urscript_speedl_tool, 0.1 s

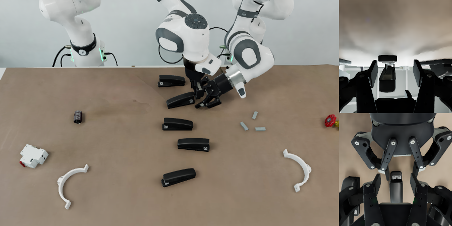R 120 830 698, 10 99 3, 23 1 -97, 58. L 118 871 684, -81 53 -24, 28 0 -96, 59. Camera 891, 1 81 58, 100 -2 0

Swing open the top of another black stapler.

speedl(in_tool([0.006, 0.103, -0.051, -0.04, 0.01, 1.45]), a=5) # right
rq_move(85) # right
speedl(in_tool([-0.059, 0.004, -0.116, 0.00, 0.00, 0.00]), a=5) # left
rq_move(85) # left
